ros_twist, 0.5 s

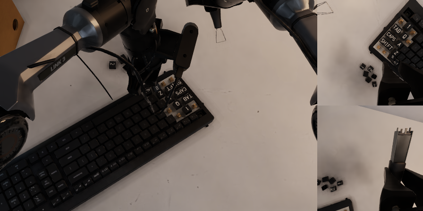R 556 -67 109, 54 19 -82, 34 -94 0, 24. L 396 44 70, 10 -12 -99, -97 22 -12, 26. Camera 21 -1 674, 45 4 -89, 6 -100 -2

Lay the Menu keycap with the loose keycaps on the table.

right_twist: {linear: {x: 0.000, y: 0.000, z: 0.000}, angular: {x: 0.00, y: 0.00, z: 0.00}}
right_gripper: {position: 0.000}
left_twist: {linear: {x: 0.004, y: -0.008, z: -0.003}, angular: {x: 0.10, y: -0.06, z: -0.67}}
left_gripper: {position: 0.027}
